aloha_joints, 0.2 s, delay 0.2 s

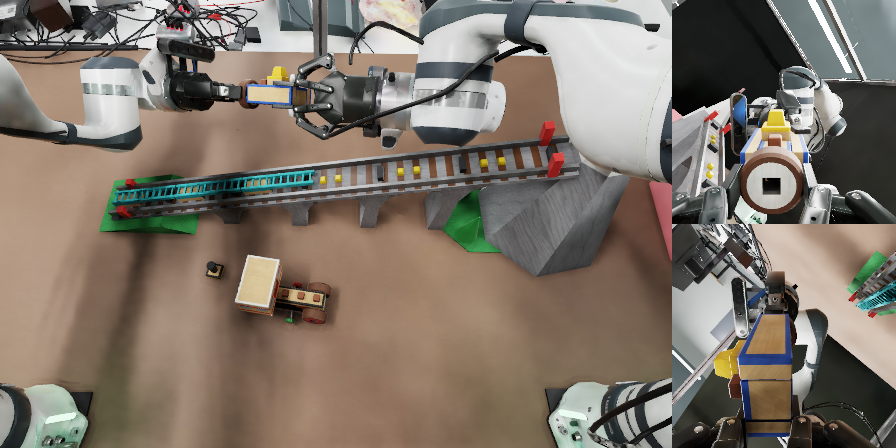R joints 60 19 -19 -111 126 133 1, 497 73 339, 21 97 -15, -74 5 -67, 32. L joints 16 56 -35 -89 -72 86 88, 552 144 286, -36 -87 34, -56 49 67, 52. Camera -1 -5 847, 45 -3 -89, 0 -100 3
[0.278, 0.986, -0.615, -1.555, -1.254, 1.493, 1.541, 0.59, 1.043, 0.328, -0.324, -1.940, 2.198, 2.319, 0.015, 0.36]

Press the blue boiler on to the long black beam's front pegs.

[0.278, 0.977, -0.622, -1.571, -1.265, 1.506, 1.546, 0.13, 1.043, 0.328, -0.324, -1.939, 2.198, 2.319, 0.015, 0.00]
